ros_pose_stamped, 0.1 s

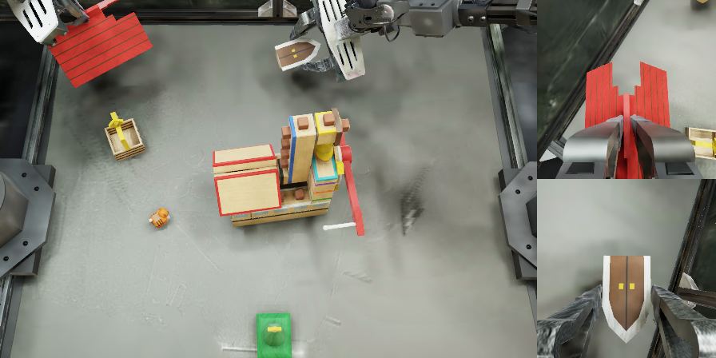R 282 -39 93, 25 51 -82, 82 34 46, 44. L 276 307 193, 37 -44 -82, -85 -51 -11, 5. Camera -267 12 839, 38 0 -92, 1 -100 0
right_pose: {position: {x: 0.2824, y: -0.0390, z: 0.0927}, orientation: {x: -0.491, y: -0.818, z: -0.297, w: 0.027}}
right_gripper: {position: 0.0438}
left_pose: {position: {x: 0.2757, y: 0.3073, z: 0.1928}, orientation: {x: 0.821, y: -0.485, z: 0.283, w: 0.103}}
left_gripper: {position: 0.0054}

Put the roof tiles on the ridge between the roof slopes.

right_pose: {position: {x: 0.2889, y: -0.0461, z: 0.0997}, orientation: {x: -0.452, y: -0.835, z: -0.314, w: -0.006}}
right_gripper: {position: 0.0000}
left_pose: {position: {x: 0.2710, y: 0.2971, z: 0.2066}, orientation: {x: 0.812, y: -0.496, z: 0.291, w: 0.104}}
left_gripper: {position: 0.0000}
